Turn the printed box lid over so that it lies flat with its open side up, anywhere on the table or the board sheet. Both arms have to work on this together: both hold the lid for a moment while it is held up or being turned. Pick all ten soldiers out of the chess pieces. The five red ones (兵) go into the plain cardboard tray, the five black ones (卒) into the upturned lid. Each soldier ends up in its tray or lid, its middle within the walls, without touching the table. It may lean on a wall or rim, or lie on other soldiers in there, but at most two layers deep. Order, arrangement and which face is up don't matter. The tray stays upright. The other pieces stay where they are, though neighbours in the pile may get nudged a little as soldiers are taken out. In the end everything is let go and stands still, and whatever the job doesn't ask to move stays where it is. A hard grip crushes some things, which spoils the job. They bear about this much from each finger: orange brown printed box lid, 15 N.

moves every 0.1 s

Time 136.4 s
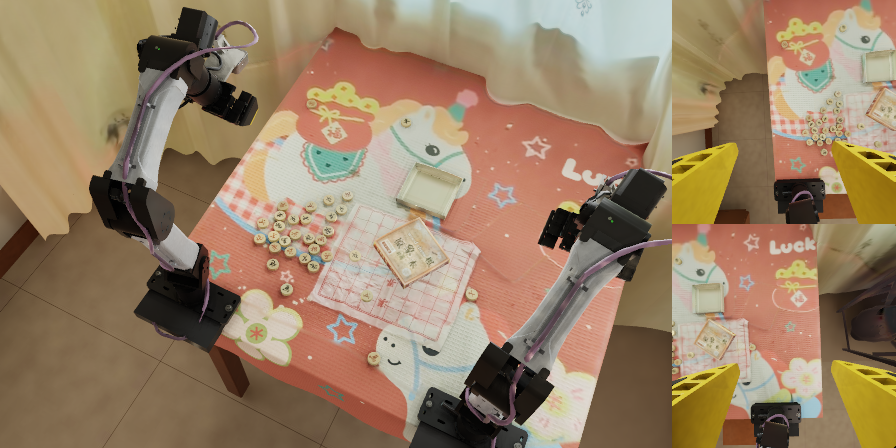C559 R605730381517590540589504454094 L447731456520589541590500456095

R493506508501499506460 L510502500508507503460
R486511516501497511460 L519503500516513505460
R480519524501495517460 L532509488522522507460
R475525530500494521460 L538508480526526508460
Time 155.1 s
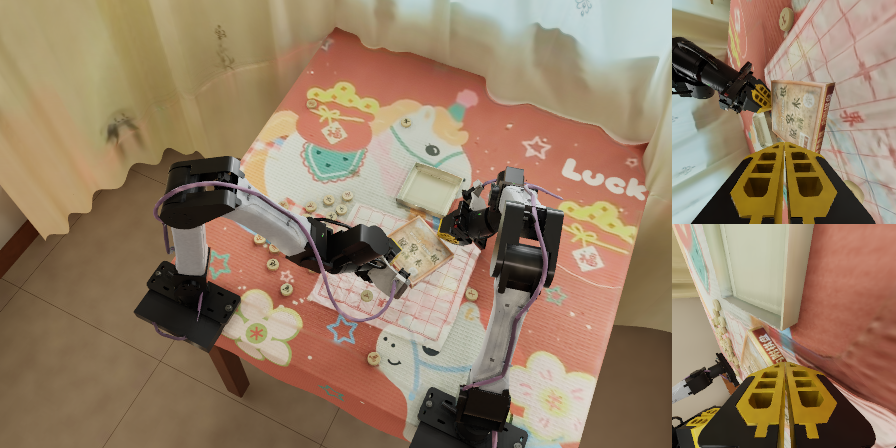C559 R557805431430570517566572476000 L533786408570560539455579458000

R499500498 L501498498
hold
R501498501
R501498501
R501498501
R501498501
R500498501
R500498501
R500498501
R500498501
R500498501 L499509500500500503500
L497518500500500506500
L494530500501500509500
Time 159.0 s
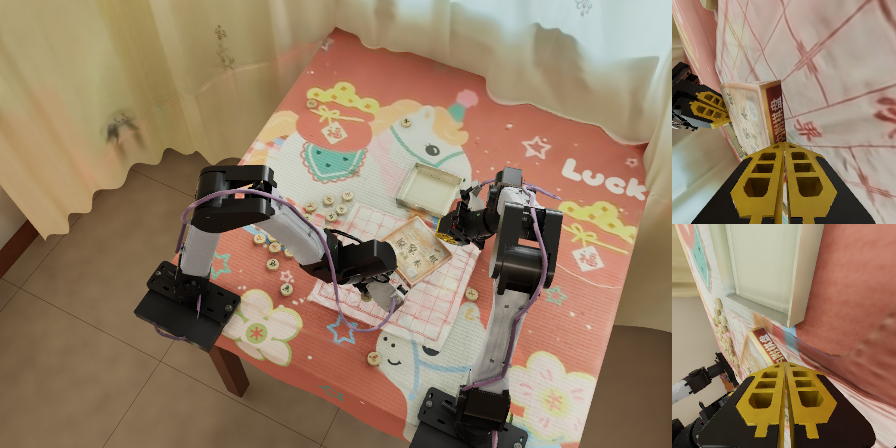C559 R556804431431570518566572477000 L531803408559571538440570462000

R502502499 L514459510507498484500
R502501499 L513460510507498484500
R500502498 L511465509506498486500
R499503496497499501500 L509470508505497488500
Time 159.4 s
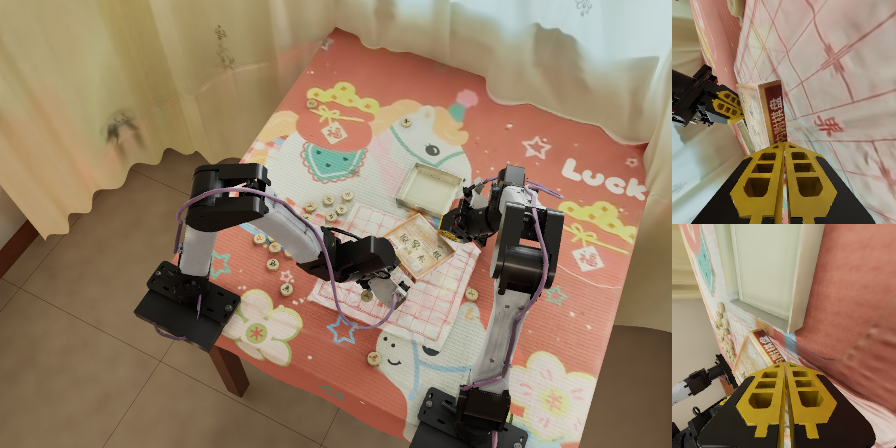C559 R557803432431570520566572478000 L533798409563566540444575465000

R498504494496499501500 L508475508504497489500
R498505493496499501500 L507476507503497490500
R498505493496499501500 L506477507503497490500
R497505493496499501500 L506477507503497491500
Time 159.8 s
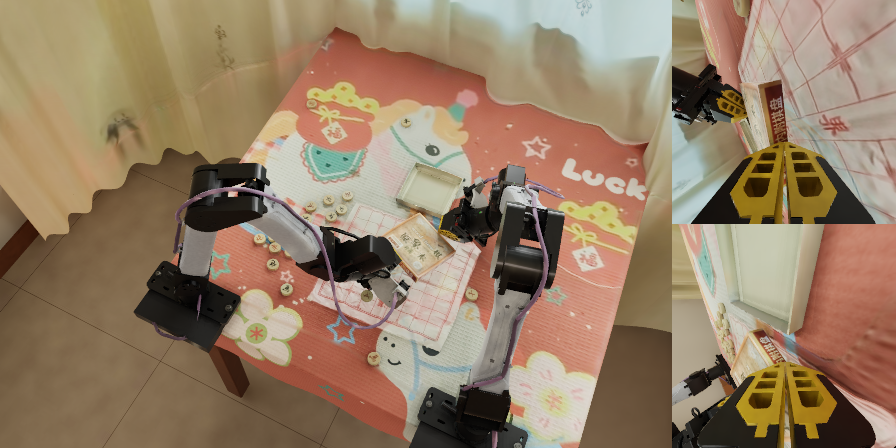C559 R557803433431570521566572478000 L533797409564565541446576465000

R497505493496499501500 L506479506503497491500
R497505493496499501500 L506484505502498493500
R499504498 L501496502
R501504502 L497506500
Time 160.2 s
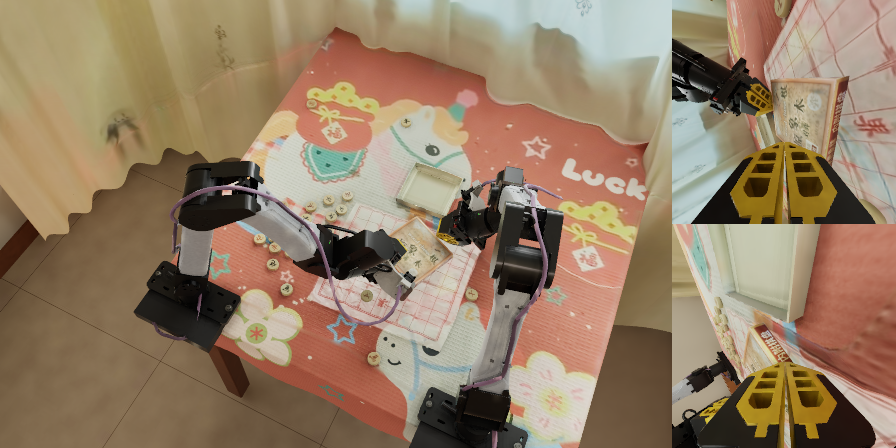C559 R556803430430570517565572476000 L536790411570556545455583466000

R502504503 L495509499499501504500
R502504503 L495509499499501504500
R502504503 L495509499499501504500
R502503503 L495508499499501504500
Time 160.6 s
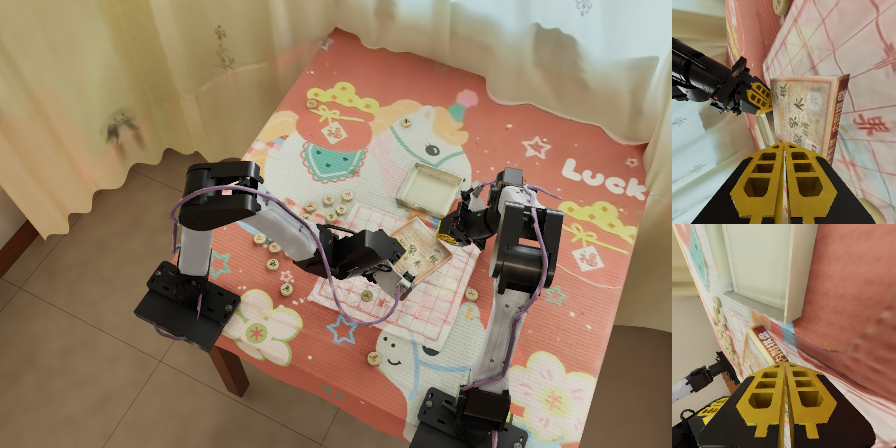C559 R556804430430570516566572476000 L535791411569557545454582466000

R502501503 L496507498499501503500
R501500503 L498505498
R501499502 L499503498
L500502499
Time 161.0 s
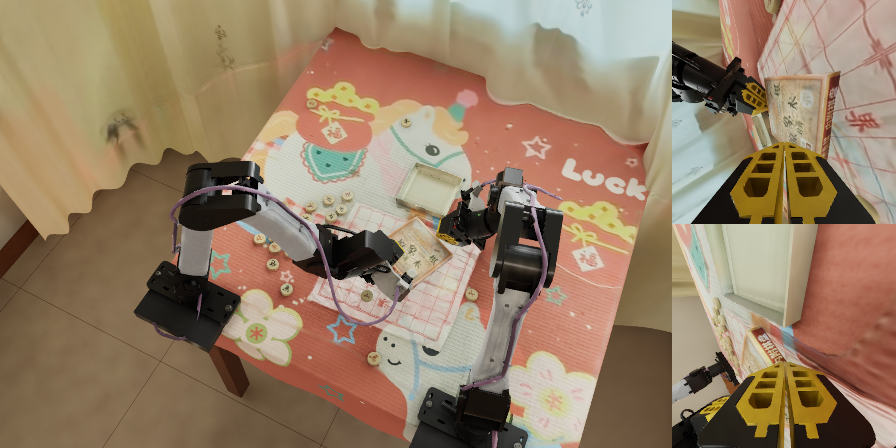C559 R556804431430570517566572476000 L534792411568559544452581466000

hold
hold
hold
L492502490495499502500
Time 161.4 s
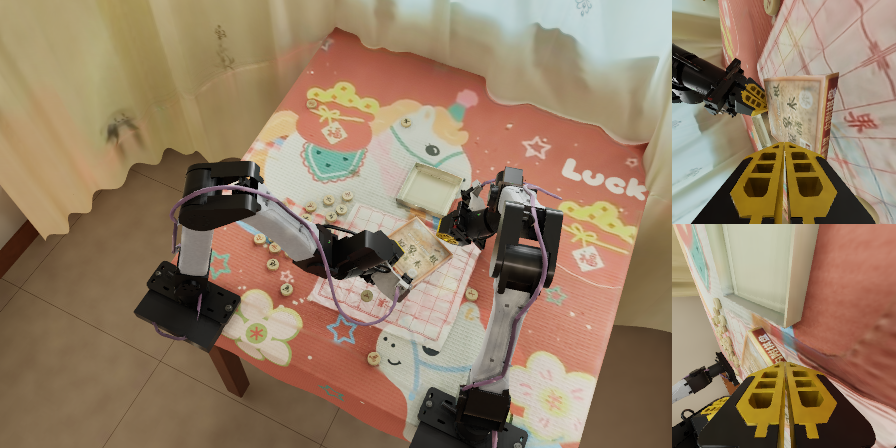C559 R556804431430570517566572477000 L534792411568559544452581466000

L485503480489498503500
L486508482490497504500
L492510487493498504500
L495515494496498504500
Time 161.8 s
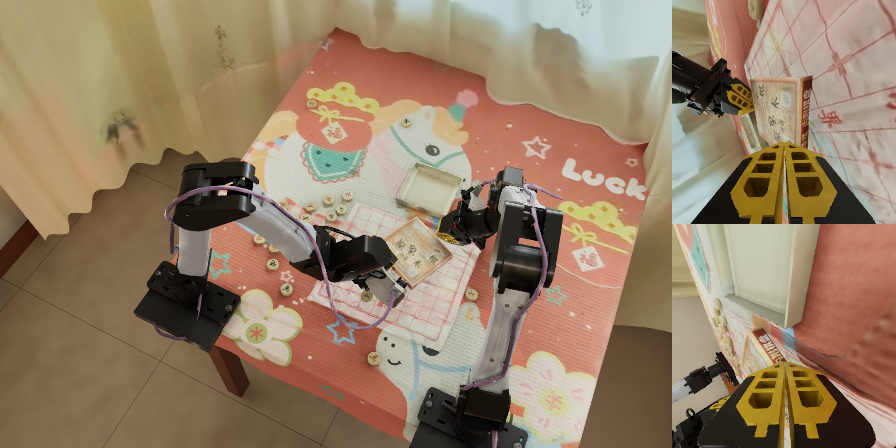C559 R556804431430570517566572477000 L530795407564565541449576459000

L496518496497499505500
L497521496498499506500
L496523496499499506500
L497519496499499505500
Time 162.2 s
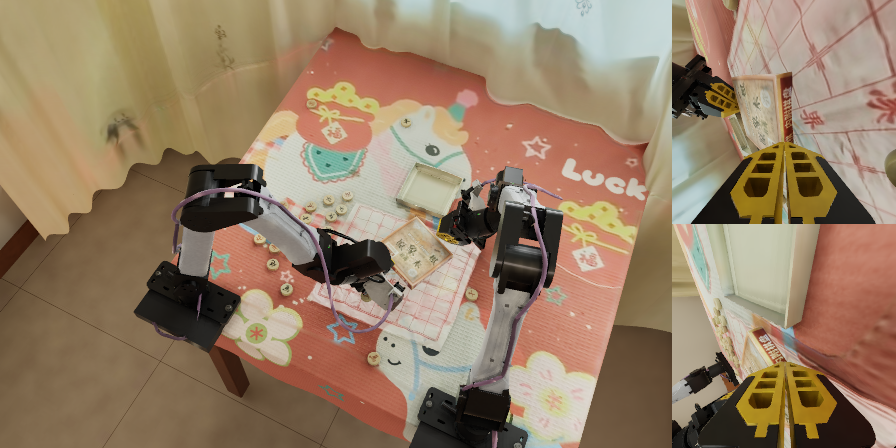C559 R556804431430570517566572477000 L529799407560569540445573458000

L499514496499500503500
L500509497
L501506497
L501505496
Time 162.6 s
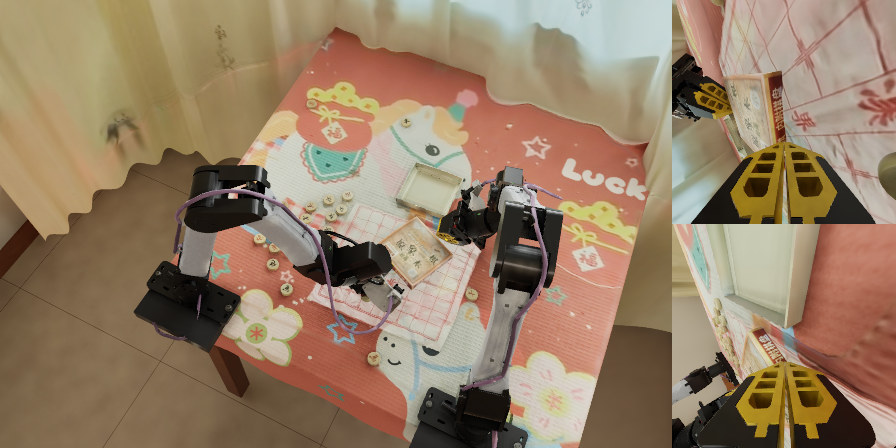C559 R556804431430570517566572477000 L528802407559570540444571458000

L501505496
L501505496
L501505496
L502503498
L502501498
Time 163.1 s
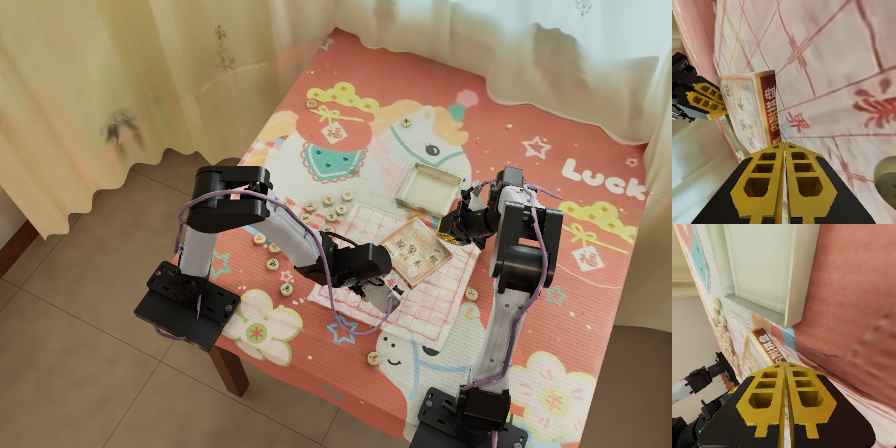C559 R556804431430570517566572477000 L528803407558571540443570458000

L503499498
L503498498
L503498499
L502498500
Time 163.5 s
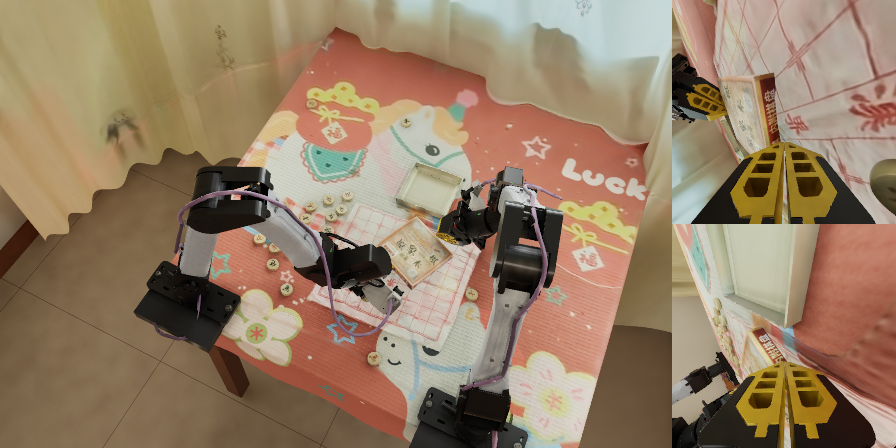C559 R556804431430570517566572477000 L528803407558571540443570457000

L502498500
L502498500
L502498500
L502499500
L502498501
L501499500
L501499500
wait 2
R499500500 L503500502
R497500499 L506501504
R496500498 L507501506
R496500497 L507501506
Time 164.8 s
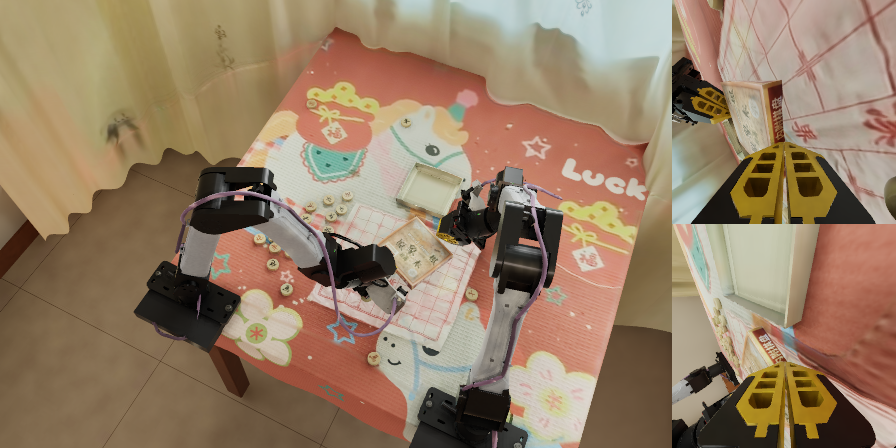C559 R556804431430570517566572477000 L530803407559570540444571457000

R496500496 L506501507
R495500495 L506501509
R496499496 L503501507
R496499495 L502501507
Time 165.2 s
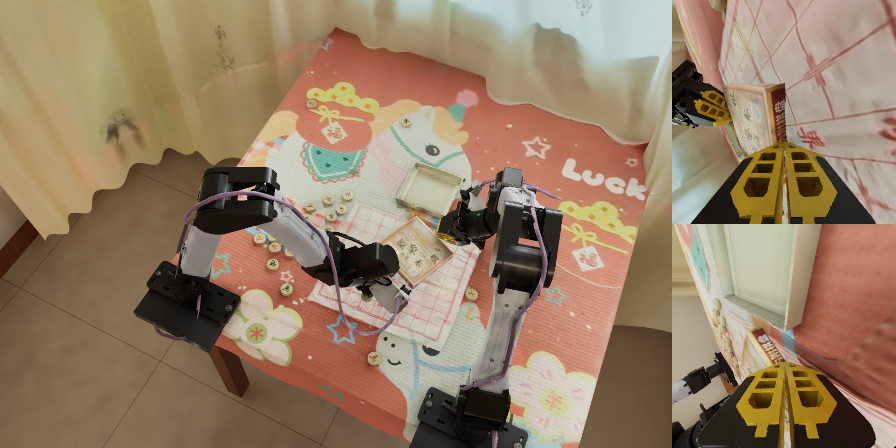C559 R556805431430570518566572478000 L532803407559571539444571457000

R496498494 L501500507
R496498494 L501500506
R496498494 L500500506
R496498493 L500500506
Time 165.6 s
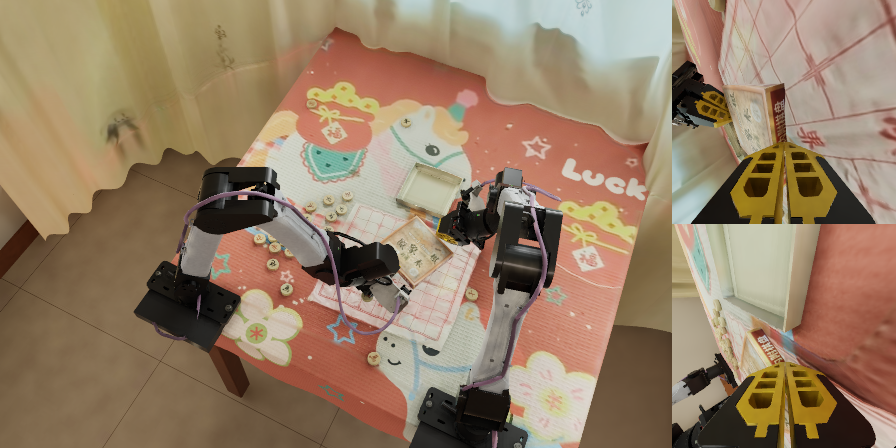C559 R556805431431569519566572478000 L532803407559571539443571457000

R496498493 L500500506
R496498494 L500500506
R496498494497499501500 L500499506
R496499494497499501500 L501499506
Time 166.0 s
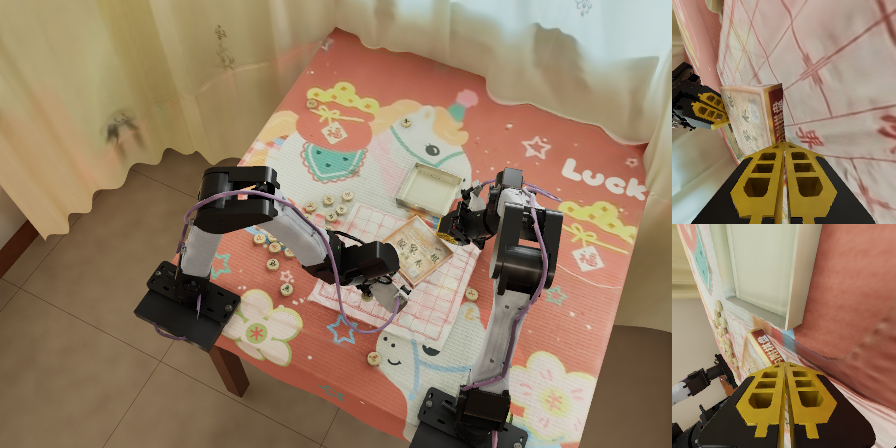C559 R556804431431570520566572478000 L532804407559571538442570458000

R496500494497499501500 L501499505
R496500494497499501500 L500499505
R496500494497499501500 L500499505
R496500494497499501500 L500499505
R496501495497499501500 L500499505
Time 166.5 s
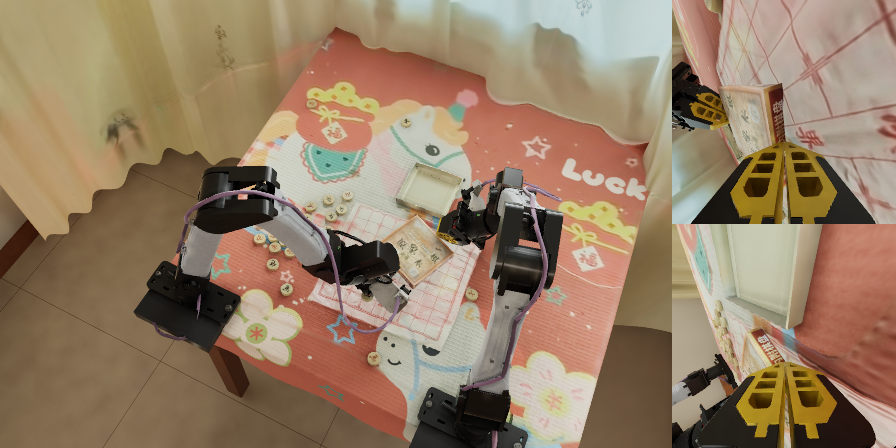C559 R556804431431570520566572478000 L532804407559572538442570458000

R496501495497499501500 L500499505
R496501495 L500499505
R496501495 L500499505
R496501495 L501499505
R496501495 L500499505
R496501495 L500499505
R496501495 L500499505
R496501495 L501496505
R496501495 L501494506502498500500
R496501495 L502489506503498499500
R497501496 L503485507503498497500
R497501496 L506478508505497494500
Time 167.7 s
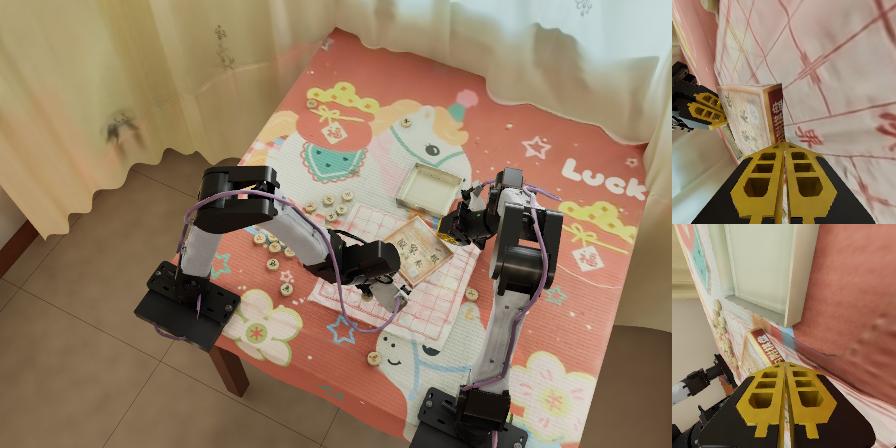C559 R556804431431570519566571477000 L532804407558573538441569458000

R498500497 L508471509506497491500
R499500498 L508467510507497489500
R499501499 L509464510507497488500
L509464510507497487500
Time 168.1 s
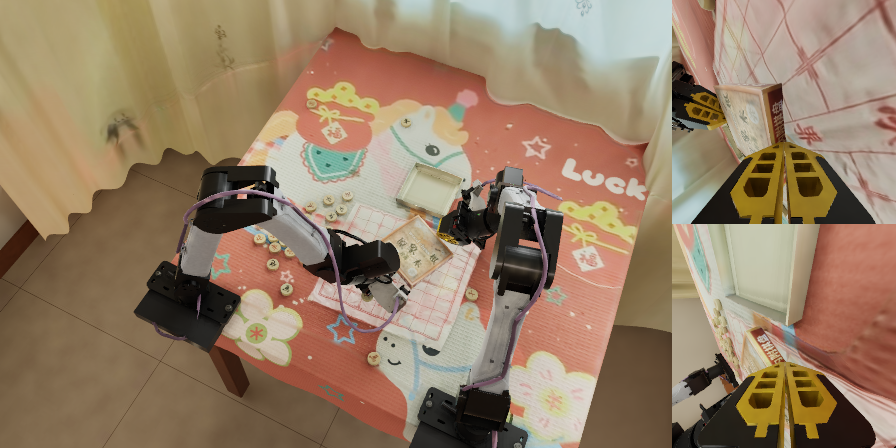C559 R556803431431570518566571476000 L531803408557573538439569460000

R499502500 L510464509506497487500
R500503500 L511466508505496487500
R500503500 L512467507504496487500
R499504500 L512467506504497487500
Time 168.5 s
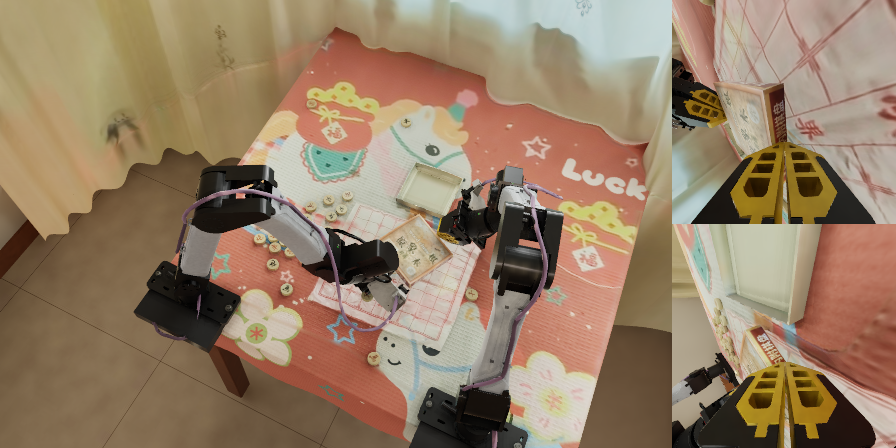C559 R556803431431570518566571476000 L531803408557572540439570461000

R499504500 L513467506504497487500
R499504500 L512470505503497487500
R498505499 L512476504502497489500
R497506498 L511483503502498491500
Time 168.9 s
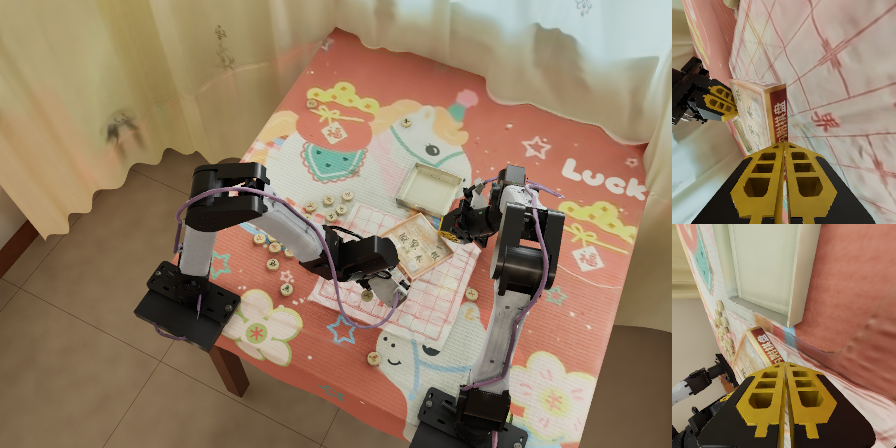C559 R557803431431570519566571477000 L532799409559569541442572462000

R496506498 L510485503502498491500
R496506498 L510485503502498491500
R496506498 L510485503502498491500
R496506498 L510485503502498491500
R496506498 L510485503502498491500
R496506498 L510485503502498492500
R496506498 L510485503502498492500
R496506497 L510485503502498492500
R496506497 L510485503501498492500
R496506498 L510485503501498492500
R497506498 L513478504504497487514
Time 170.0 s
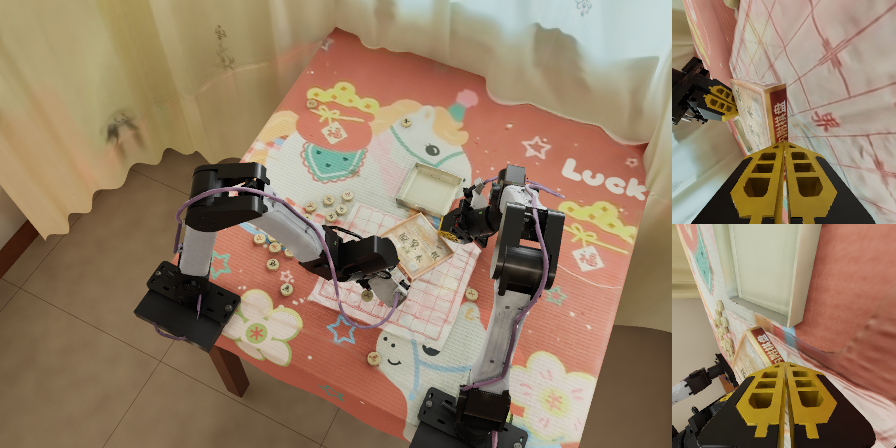C559 R557803431432570519567571477000 L532799409560569541442573462001

R498506498 L516470505507497482509
R498506498 L518465505509498478515
R497507497497499502500 L520461505510498475508
R496506496497499502500 L521462505510498474515
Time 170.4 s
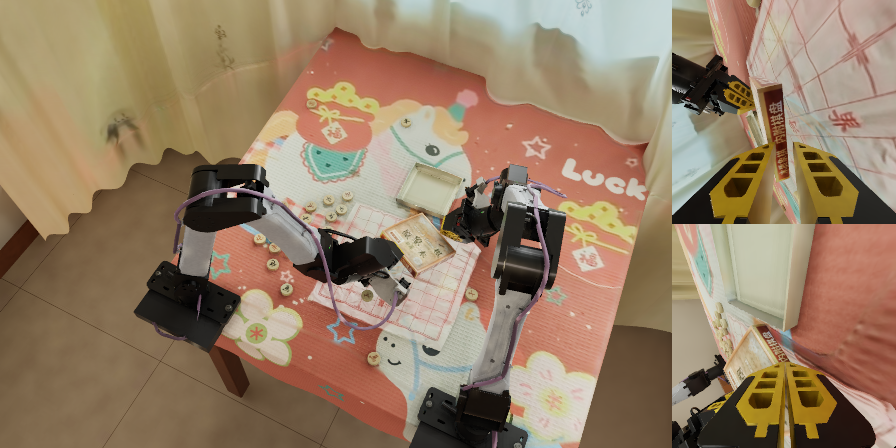C559 R559803432432571520567571477000 L534793411568557547453582468019

R495505497498499502500 L519465504510499475510
R494506496497499502500 L512478503510500480508
R497507499 L505494500509502487500
R504508505 L499513497507503496500
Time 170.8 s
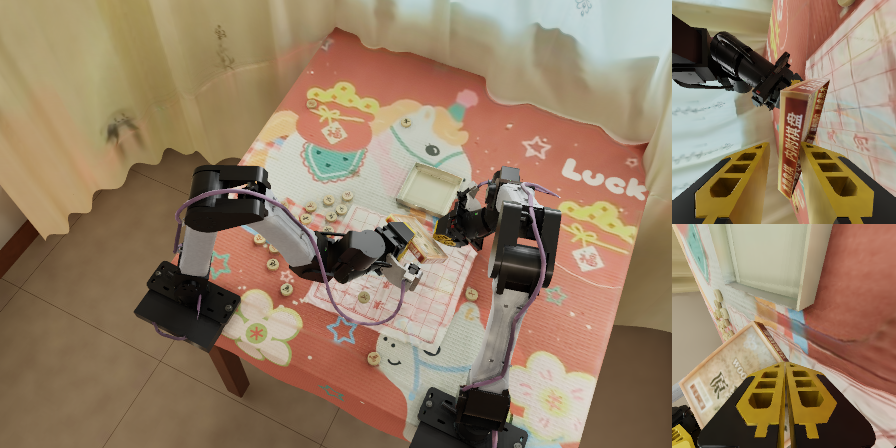C559 R553803428428569512564572474000 L539781414577531555478595476029

R513507512506502497500 L497526495506503501500
R514505514507503497500 L496527492503504504500
R513503515508502497500 L495525490501505506500
R510502514507502497500 L495523489500505507500
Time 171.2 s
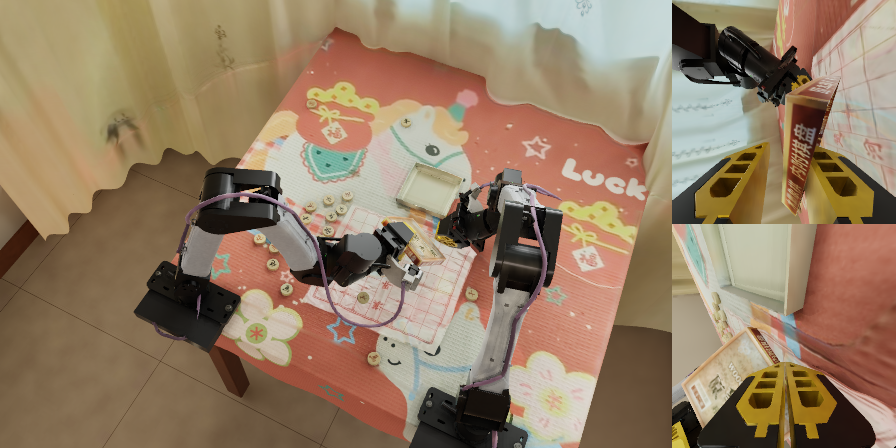C559 R555804429428569513564572474000 L540782415578526557482596480029

R506501511505501497500 L495524489499505507500
R503500507504500498500 L494525489499505508500
R502500504 L494526488499505508500
R501500502 L495525489499505508500
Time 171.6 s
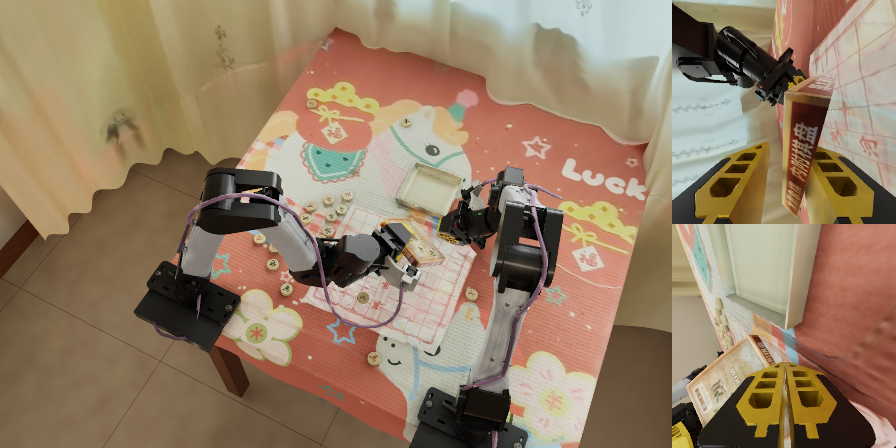C559 R556804431429569517565572477000 L539784416578527557481596481029

L498519489499505506500
L500510492499504504500
L501505493499503502500
L500503496
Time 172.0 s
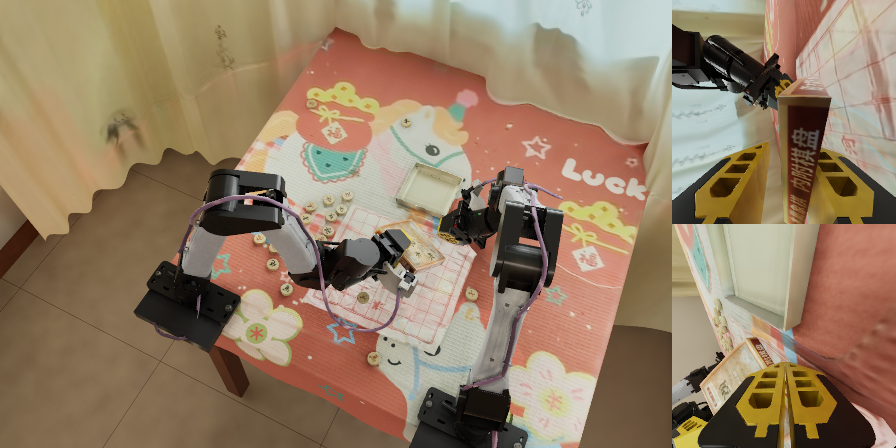C559 R557804431430569517566572477000 L538787414578530554476595481029

L500501498
hold
hold
hold
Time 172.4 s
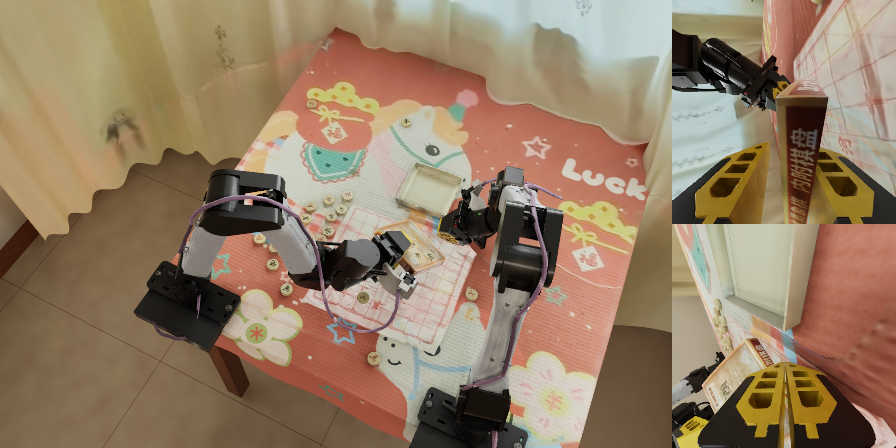C559 R557804431430569517566572477000 L538788413578531553475595481029

hold
hold
L497507500497499507500
L493516499493500514500
L495513499491500515500
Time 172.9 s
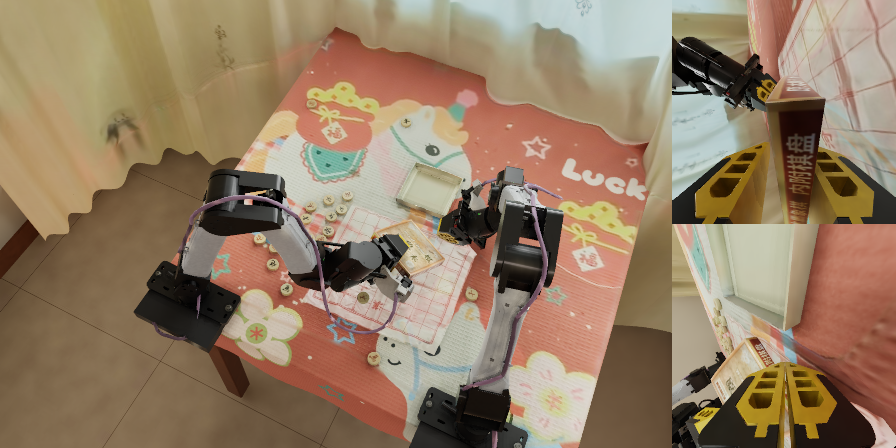C559 R557804431430569517566572477000 L536793413575541552465591478029

L500500499490499512500
L507486500491499505500
L510481503492498502500
L507484505494498500500
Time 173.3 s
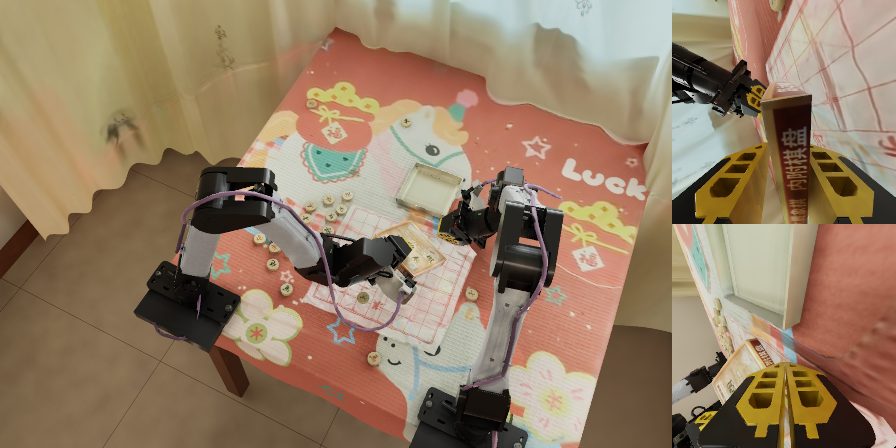C559 R556804431430569517566572477000 L537793411571551548457586472029

L504487506496498499500
L503488505497498498500
L504486505498498497500
L505484505498498496500
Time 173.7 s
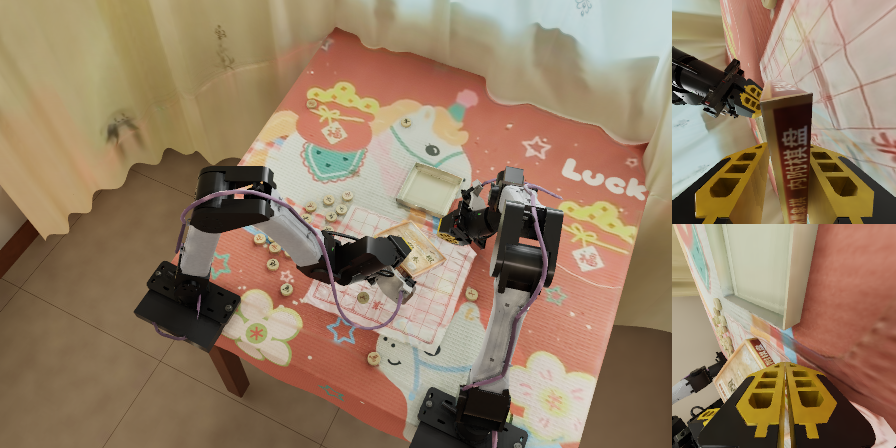C559 R556804431430569517566572477000 L537794411569555548454584470029

L506483506499498495500
L507483505499498495500
L505488503500499496500
L503495501
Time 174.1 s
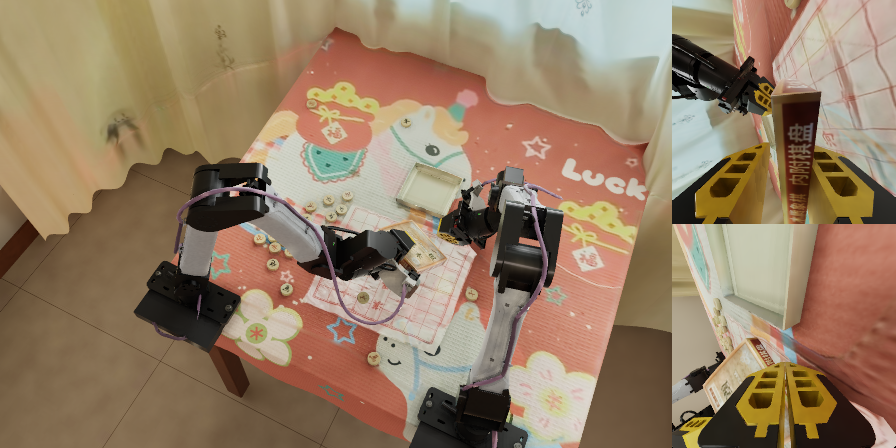C559 R556804431430569517566572477000 L538790413571552548458585469029

hold
hold
hold
L500501500500500500495
L500501500500500500495
